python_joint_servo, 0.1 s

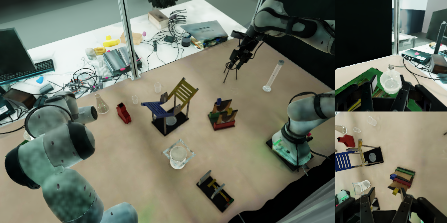R joints -19 -28 22 -134 36 103 -7, 405 -372 377, -1 42 -91, -5 -91 -42, 61. L joints 2 20 -7 -120 98 119 -137, 661 687 230, 45 82 -35, 88 -48 0, 56. Camera -189 381 1154, 52 -29 -80, -49 -87 0
right.servo_j([-0.334, -0.485, 0.380, -2.337, 0.629, 1.800, -0.131])
right.gripper.move(0.061)
left.servo_j([0.042, 0.343, -0.117, -2.102, 1.703, 2.073, -2.391])
left.gripper.move(0.056)

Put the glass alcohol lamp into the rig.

right.servo_j([-0.333, -0.485, 0.378, -2.337, 0.629, 1.800, -0.131])
right.gripper.move(0.062)
left.servo_j([0.054, 0.389, -0.102, -2.056, 1.725, 2.092, -2.394])
